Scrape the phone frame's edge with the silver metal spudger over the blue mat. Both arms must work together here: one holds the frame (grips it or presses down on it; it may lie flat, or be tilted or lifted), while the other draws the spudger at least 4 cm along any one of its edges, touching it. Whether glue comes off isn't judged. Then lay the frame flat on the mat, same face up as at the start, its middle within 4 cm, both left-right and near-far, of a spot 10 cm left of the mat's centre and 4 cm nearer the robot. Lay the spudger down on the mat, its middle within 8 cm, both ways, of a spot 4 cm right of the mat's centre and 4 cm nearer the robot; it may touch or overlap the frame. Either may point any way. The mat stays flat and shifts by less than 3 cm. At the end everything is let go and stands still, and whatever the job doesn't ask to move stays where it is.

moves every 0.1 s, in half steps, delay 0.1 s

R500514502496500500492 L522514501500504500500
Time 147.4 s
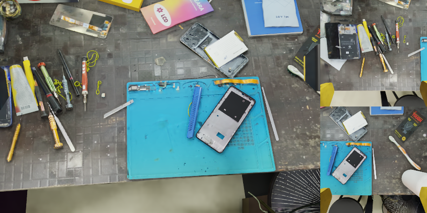C570 R566599301497588547600500508095 L429594292494586550600502508094

R498528506494500500492 L542528502502508500500
R498542508490500499481 L564538502504512498500
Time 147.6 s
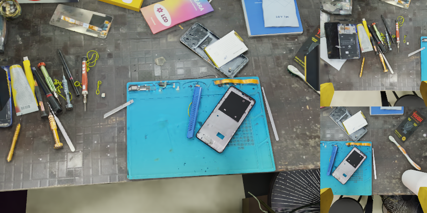C570 R566600301497589546600500508087 L432598293496587549600502506094

R499548510490500499485 L572532502510512499500
R497548514490498497492 L572526506514510499500
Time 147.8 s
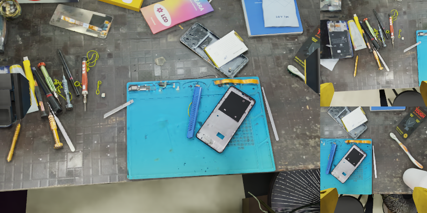C570 R566604301496590543600501508073 L438602292499588548600501500094

R497534512492498498500 L548514509512506501500
R497532514492498498485 L545516513512504499494
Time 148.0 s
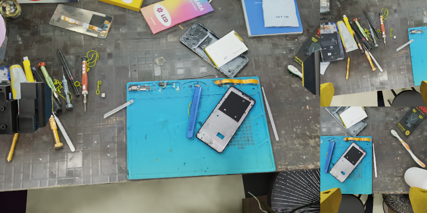C570 R566608302496592540600501508073 L445605292502587549600500495094

R497536512492500498485 L551520513512504499494
R495548510490498497492 L570530508510510499500
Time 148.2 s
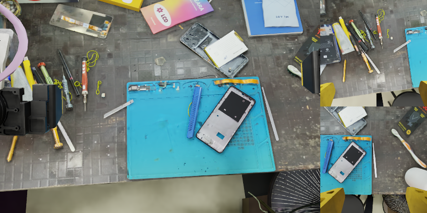C570 R566610303496592539600500508058 L448608292503587550600501494089

R496538508490500497500 L550516507510506499500
R497536510492500498484 L547514511512502499500
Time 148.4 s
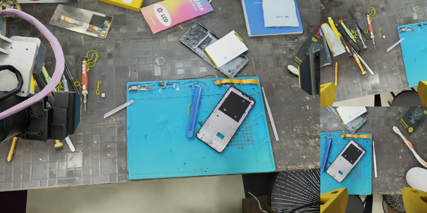C570 R566614303496593535600501509058 L454611292506587550599500488089

R497536512492500498484 L553518511512504499500
R495548510488500499492 L572528508512508499500
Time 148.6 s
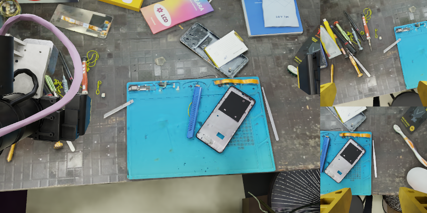C570 R566616304497594535600500509043 L458613292506586551599501487089

R496538508490500499500 L550516507512504497500
R496538508490500497485 L547514511512502497500
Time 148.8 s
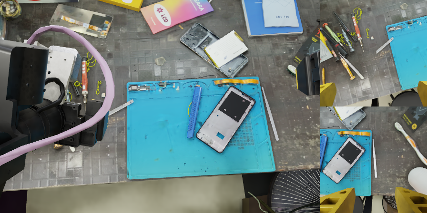C570 R566620304496595531600501509043 L464617292509586550598500481089

R496540506490500497485 L553514511514504497500
R496548506488498497492 L572522510512508497500
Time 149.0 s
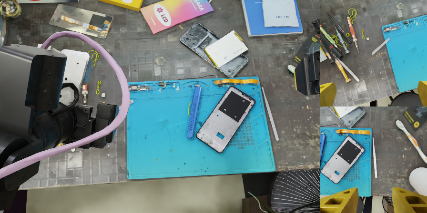C570 R566622305497595530600500510028 L468619292510585552598500480089

R498540504490500497500 L554516509510506497500
R498538506490500497486 L551516513510504495500
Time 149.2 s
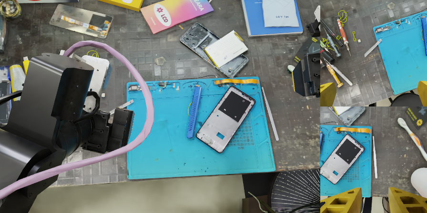C570 R566626305497596527600501510028 L474622292513584552597500475089

R496538506490500497485 L557524513510504497500
R496548506488498497492 L574536510508508496500
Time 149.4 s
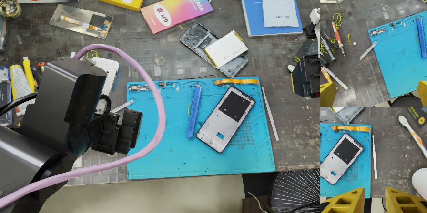C570 R566628306497597526599500510014 L477623292515583553596500474089

R496542502488500499500 L555524511506504498500
R496540502488500499500 L553522515508504496500
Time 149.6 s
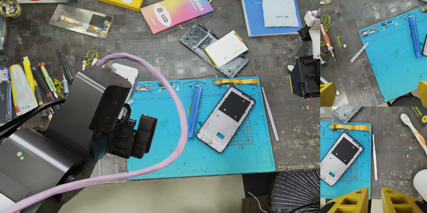C570 R565632306497597522599501510014 L484627292517584552595500469089

R496540504488498497500 L559522515510506497500
R496550504486498497500 L576534510510510497500
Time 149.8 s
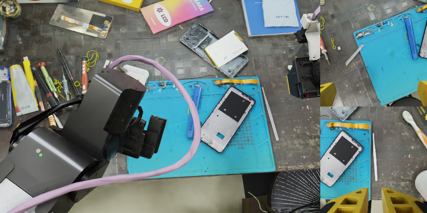C570 R565634307497598521599501511014 L487629292519583553595500467089

R496542500488498497500 L556524509508506496500
R496542498488500497500 L557522511508504496500
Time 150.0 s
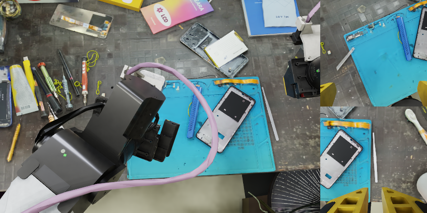C570 R565638307497598518599501511014 L493633292521583552593500463089

R496542500488500497500 L561522513510506495500
R496550500486498497500 L578534510510510495500
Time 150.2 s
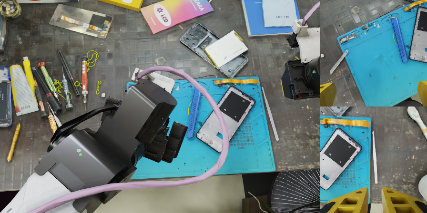C570 R565640308497599517599501511014 L497634292522582553592500461089

R496542498488498497500 L558526509506506496500
R496542496488498497500 L557524513508506496500
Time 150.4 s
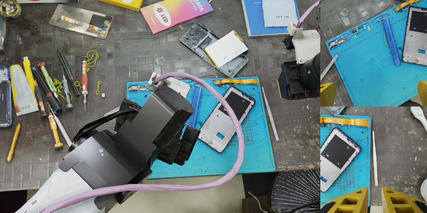C570 R565644308498599513599501511014 L503639292524582552591500457089

R496542498488498497500 L563522516510506495500
R496550498484498497500 L579532512510510495500
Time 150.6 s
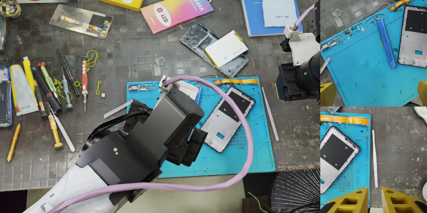C570 R565646308498599512599501512014 L507641293526581553590500456089

R496542494486498499500 L560524509508508494500
R496542494486498497500 L559524511508508494500
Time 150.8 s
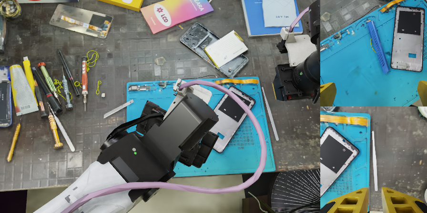C570 R565650309498600509599501512014 L513645292528581552588500452089

R496542494486498497500 L563524514508508494500
R496552494484498497500 L577538512508512494500
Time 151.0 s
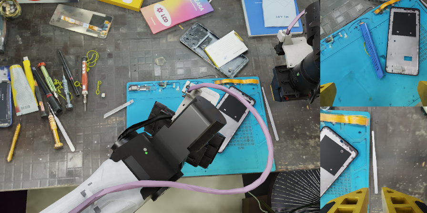C570 R565652309498600508599501512014 L516647293530580552587500450089

R496544492486498497500 L561526511508510496500
R497542490488498497500 L559518519510510493500
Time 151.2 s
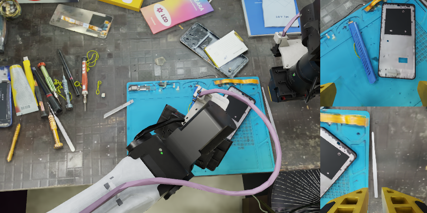C570 R565657309498600505599501512014 L521653292530581550585501448089

R496536492490498497500 L561512523513510491500
R496538492490500497500 L563520522510512493500
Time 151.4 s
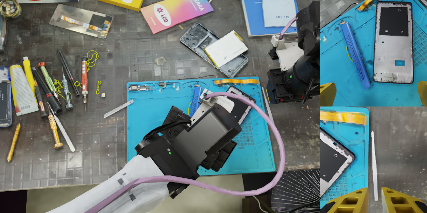C570 R565658310498600505599501512014 L523655294532580551584500446089

R497538490490500497500 L561518517510512493500
R497534488490500497500 L555508517510510493500
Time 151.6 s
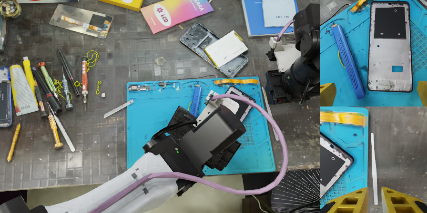C570 R565661310498600503599501512014 L526659294532580550583501444089

R497528490492500500500 L547500519509508490500
R497524490494498500500 L541498518508506492500
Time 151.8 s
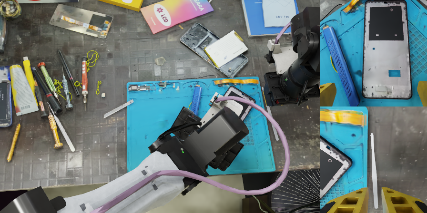C570 R565663310499600503599501512014 L529661295534579551582501443089

R497520488492498500500 L535498516506506492500
R497520488492498500500 L531500514506506494500
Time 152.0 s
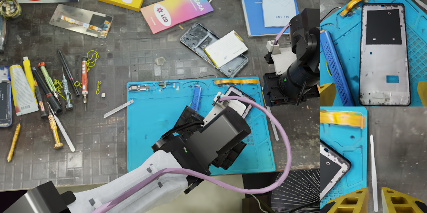C570 R565664310499600503599501512014 L530662295535579551582501443089

R497518488492500500500 L529500512504506494500
R497520486492500500500 L529502512504506494500
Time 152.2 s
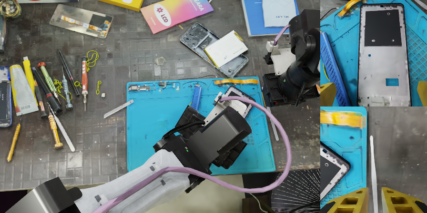C570 R565665310499600503599501512014 L530663296535578551582501443089

R495520486492500500500 L529502512504506494500
R495516486492498500500 L528496510504504496500
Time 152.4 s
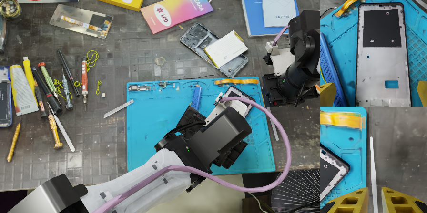C570 R565665310499600503599501512014 L531664296536578551582501442089

R497512486492498500500 L524492509504504496500
R497510486492498500500 L522486509504504494500
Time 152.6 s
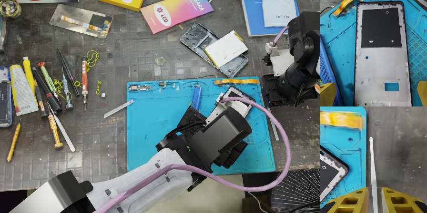C570 R565666310499600504599501512014 L532665296536578551581501442089

R495510484492500500500 L520488507504504496500
R495510484490500499500 L518490505504504496500
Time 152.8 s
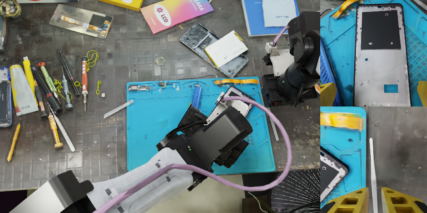C570 R565666310499600504599501512014 L532665297536578551581501442089

R497508486492498500500 L518490505
R499506488492500500500 L516492503
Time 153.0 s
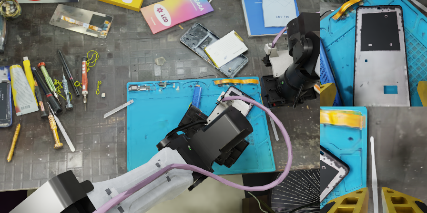C570 R564667309499600502599501513014 L533664297537577552581501442089

R501500490 L512494503
R500500494 L506498500
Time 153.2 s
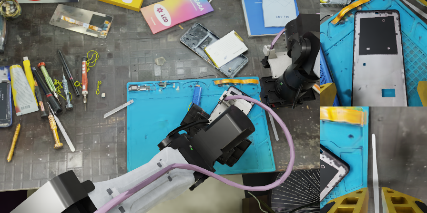C570 R564667309498600500599501513014 L534663297538576552581500441089

hold
hold
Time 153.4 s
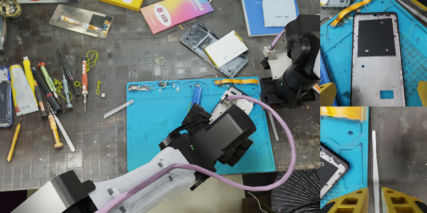C570 R564667308499600499599501513014 L534663297538576552580500441089

hold
R500498504
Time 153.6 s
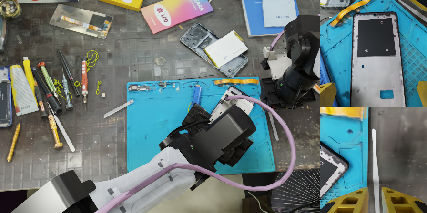C570 R564667308499600499599501513014 L534663297538576552580500440089

R500498504
R500498504
R500498504
R500498504
R500498504
R500498504
R500498504
R500496504
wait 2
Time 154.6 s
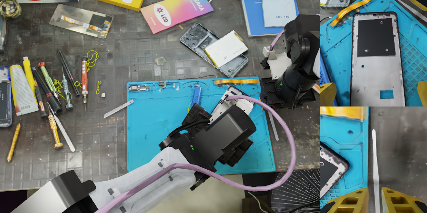C570 R564667308499600499599501513014 L534663297538576552580500440089

hold
hold
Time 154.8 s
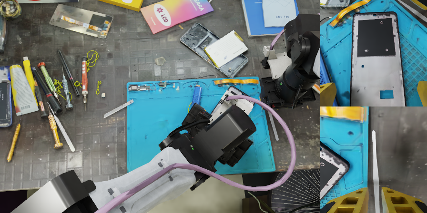C570 R564667308499600499599501513014 L534663297538576552580500440089

R502508502500498500500 L506508504
R504514506500496500500 L512516507
R504520508 L516520509
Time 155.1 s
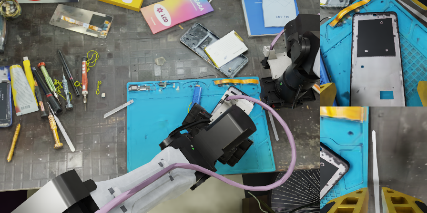C570 R564668308499600499599501513014 L535664298538577552580501440089

R503520510 L514520509500498500500
R505516512504494500500 L510512509
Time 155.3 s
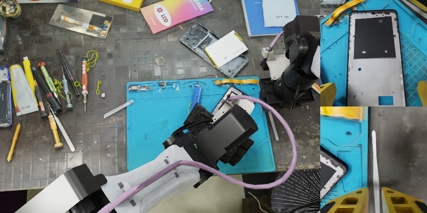C570 R564669308499600498599502513014 L536667298537577551580501440089

R503514510506494498500 L508508506
R504514506504496498500 L504510504
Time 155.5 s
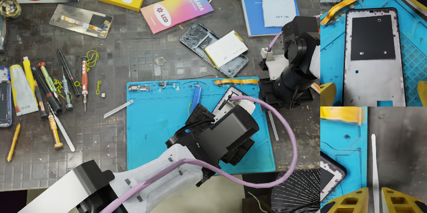C570 R564670309499600499599501513014 L536668298537577551580501440089

R504516502 L502510504
R502518498 L500512504
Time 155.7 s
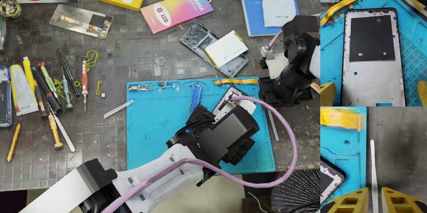C570 R565670310499600500599501513014 L537669299538577551580501440089

R502518494 L498510502
R502516492 L496510502
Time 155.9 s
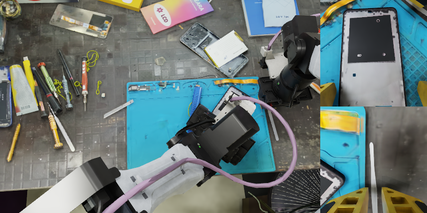C570 R565671311499600500599501513014 L537669299538577552580501440089

R502514492 L494508502
R503514490 L494508500
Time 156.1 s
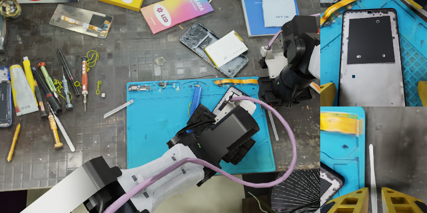C570 R565671311499600501599501513014 L538669299538576552580500440089

R501514490 L492508500
R500510492 L492508500
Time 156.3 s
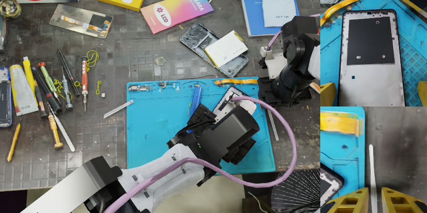C570 R565672310499600500599501514014 L538669299539576552580500440089

R502506496 L492508498
L492508498
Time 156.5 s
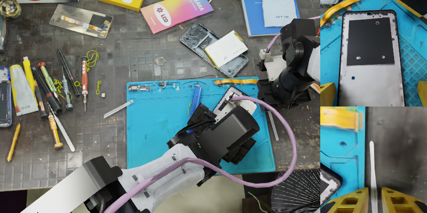C570 R565672310499600500599501514014 L538669299539576552580500440089

L490510497
L492508498
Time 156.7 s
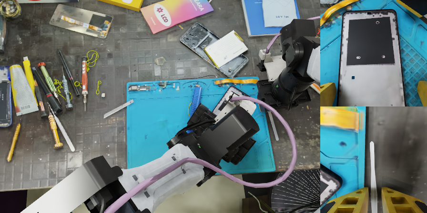C570 R565673310499600500599501515014 L537670299538576552580500440089

L494504500
hold
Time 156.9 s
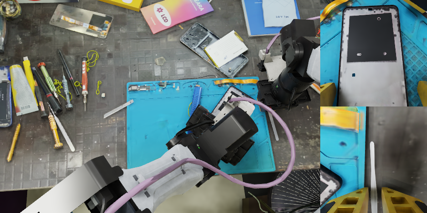C570 R565673310499600500599501515014 L537670299538577552580500441089

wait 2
R500502500 L498502500
R500506500 L498504500
R500504500 L500504500
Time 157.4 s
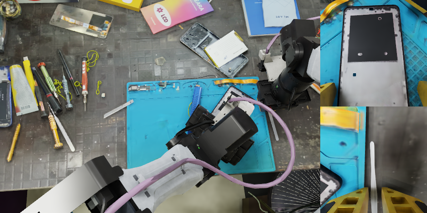C570 R565673310499600500599501515014 L537670299538576552581501441089

hold
hold
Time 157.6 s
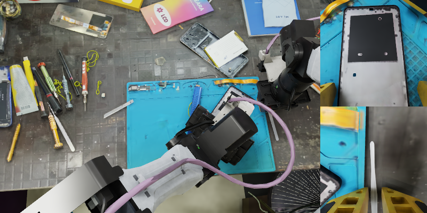C570 R565673309500600500599500515014 L537670299538576553581501441089

L498504500
L498504500
L498504500
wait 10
R500502500500500502486 L500502498500500500460
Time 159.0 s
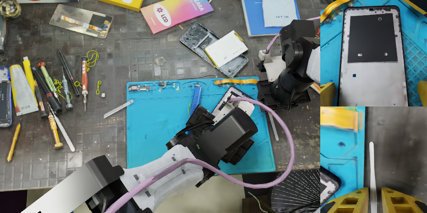C570 R565673310500600500599500515014 L537670299538576553581501441089

R500502500500500502486 L500502498500500500460
R506498498500500500495 L494484498500500502460
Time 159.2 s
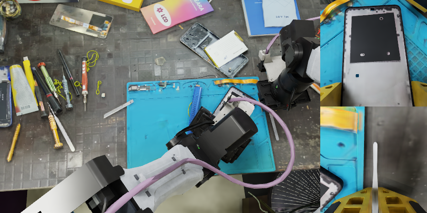C570 R565673310500600500599500515006 L537670299538576552581500441073

R514494499500498500495 L492466500500500502460
R518482499500498500495 L480454493500500502460
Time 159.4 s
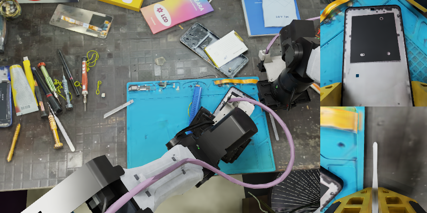C570 R565673310500600500599500515006 L537670299538576552581500441073

R520470501 L471444486
R508452496506508502495 L449442477500498498490
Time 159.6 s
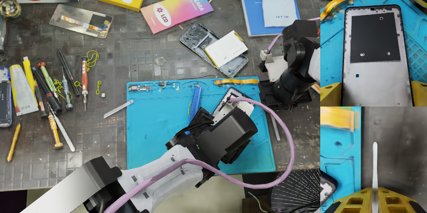C570 R566673309499600499599501515006 L535670297536578551581501441073

R492432496512514503495 L437442476504496496490
R488428497514516503495 L445446485506494492490
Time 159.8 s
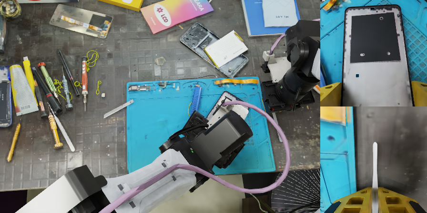C570 R567672308499600499599501513006 L529668294534580550581502441073

R476428493520524503495 L447448489507494490490
R465442482520530505495 L443452487509494490490
